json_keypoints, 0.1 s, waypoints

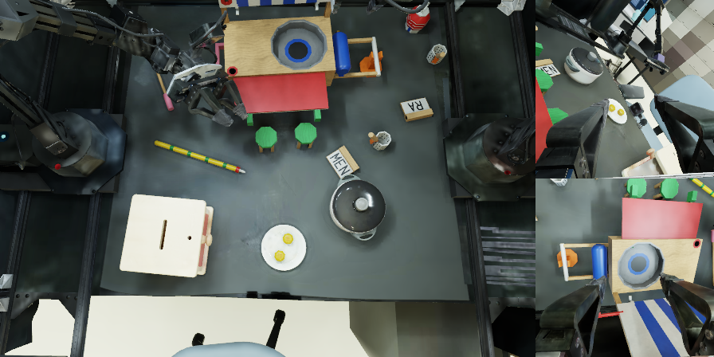R 192 -109 282, -24 19 -95, -14 96 23, 59. L 23 98 189, -64 -77 -5, -56 42 72, 49. Camera -239 26 818, 22 1 -97, 2 -100 -1
{"right": {"points": [220.8, -131.4, 396.8, 197.4, -146.6, 273.6, 186.6, -70.8, 291.4]}, "left": {"points": [100.1, 190.4, 194.9, 4.0, 112.9, 214.1, 42.6, 83.7, 164.5]}}

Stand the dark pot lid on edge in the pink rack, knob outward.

{"right": {"points": [219.8, -131.0, 397.4, 197.7, -146.5, 273.9, 186.5, -69.8, 291.9]}, "left": {"points": [80.7, 150.0, 209.5, -25.2, 84.2, 217.9, 17.4, 47.3, 176.7]}}
